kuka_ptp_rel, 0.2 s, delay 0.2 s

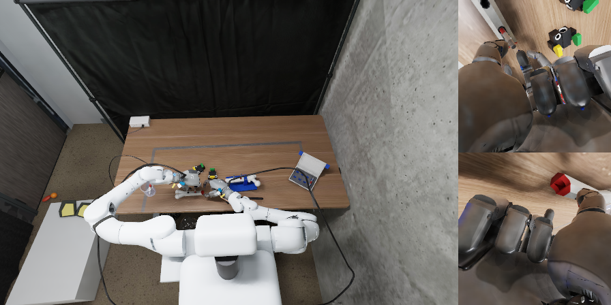R joints -34 -39 -72 -119 -19 -35 -8, 407 131 53, -1 58 -81, -100 0 1, 41, tips -65 -137 234, -61 -188 234, -30 -144 134, -9 -147 131, 10 -154 122. L joints -9 82 85 -116 57 -42 1, 406 195 106, 21 14 -97, 45 -89 -3, 16, tips -58 155 221, -57 179 222, -30 153 127, -9 155 123, 10 161 115. Camera -190 -2 1392, 54 -2 -84, -5 -100 -1

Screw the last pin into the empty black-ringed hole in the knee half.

R: PTP_REL {A1 0.13, A2 -4.66, A3 1.99, A4 -5.57, A5 1.06, A6 -1.35, A7 1.79}
R: GRIP(43.6)
L: PTP_REL {A1 -1.08, A2 0.91, A3 -0.51, A4 -0.60, A5 -1.48, A6 -1.27, A7 -0.79}
L: GRIP(18.0)
